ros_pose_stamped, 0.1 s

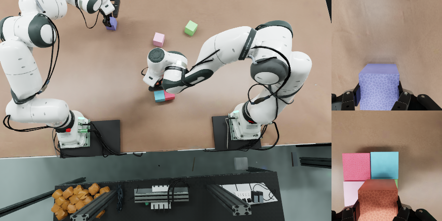R 196 -9 114, 0 0 -100, -13 99 0, 59. L 659 298 47, 0 0 -100, -99 17 0, 59. Camera -200 -25 1242, 20 -1 -98, -5 -100 0
right_pose: {position: {x: 0.1959, y: -0.0092, z: 0.1136}, orientation: {x: 0.063, y: -0.998, z: 0.001, w: 0.001}}
right_gripper: {position: 0.0587}
left_pose: {position: {x: 0.6588, y: 0.2985, z: 0.0474}, orientation: {x: 0.644, y: -0.765, z: 0.001, w: 0.000}}
left_gripper: {position: 0.0586}

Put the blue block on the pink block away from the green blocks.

right_pose: {position: {x: 0.1974, y: -0.0033, z: 0.1105}, orientation: {x: 0.059, y: -0.998, z: 0.002, w: 0.000}}
right_gripper: {position: 0.0892}
left_pose: {position: {x: 0.6640, y: 0.2965, z: 0.0435}, orientation: {x: 0.644, y: -0.765, z: 0.001, w: 0.000}}
left_gripper: {position: 0.0191}
